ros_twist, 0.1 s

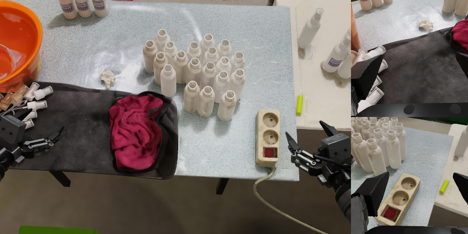R 477 -173 159, 83 38 -41, 42 -91 0, 80. L 466 410 93, 82 -34 -46, -38 -92 1, 92. Camera 107 68 1041, 39 4 -92, 11 -99 0

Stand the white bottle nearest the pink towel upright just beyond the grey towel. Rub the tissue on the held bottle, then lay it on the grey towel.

right_twist: {linear: {x: 0.053, y: 0.139, z: 0.034}, angular: {x: -0.11, y: 0.11, z: 0.12}}
right_gripper: {position: 0.076}
left_twist: {linear: {x: 0.062, y: -0.036, z: -0.007}, angular: {x: 0.11, y: 0.17, z: 0.04}}
left_gripper: {position: 0.086}
